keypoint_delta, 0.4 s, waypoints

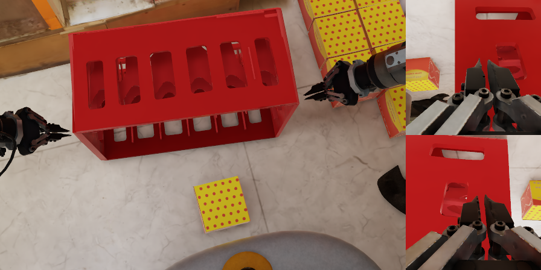R 226 1050 338, -62 79 -2, 15 8 -99, 6. L -288 1049 255, 58 80 16, -15 -8 99, 6. Camera 1227, 0 97 23, 100 0 0

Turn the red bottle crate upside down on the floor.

R499495518497499503497499494 L493496526504499491503498500
